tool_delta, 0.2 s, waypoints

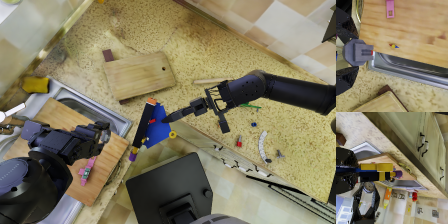R 79 643 95, -85 39 -35, -27 -90 -35, 6. L -135 641 33, 16 98 15, 27 -19 94, 54. Camera 799, 14 97 19, 99 -14 0

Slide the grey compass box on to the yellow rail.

R500500500500500500494 L492503494497494501459
